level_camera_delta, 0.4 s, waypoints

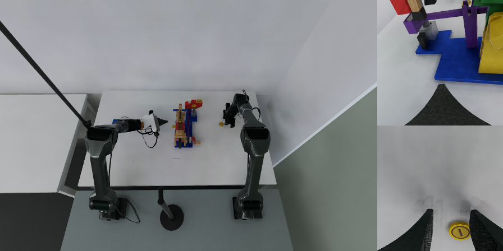R 229 957 585, -14 99 8, 12 9 -99, 39. L -117 927 553, 84 41 36, 28 24 -93, 0. Camera 980, 1 87 50, 100 -1 0

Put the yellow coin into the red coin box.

R486494489491516499499
